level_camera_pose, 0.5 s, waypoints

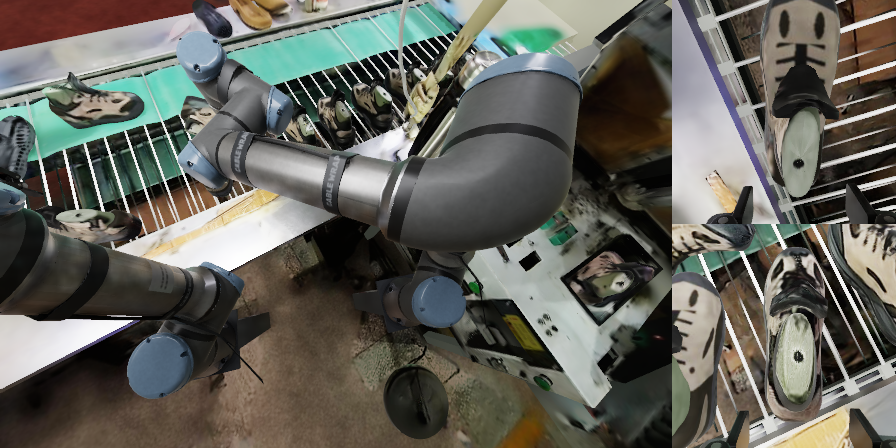R -207 572 462, -3 97 26, 99 0 11, 69. L -698 572 217, 21 98 4, -21 0 98, 66. Camera 757, 9 94 32, 99 -10 0
R448643366497597526599500511069 L326643304521598504479500598066

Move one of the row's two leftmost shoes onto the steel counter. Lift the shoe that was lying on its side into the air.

R448653376498597526600500508070 L319651304521598503482500598065
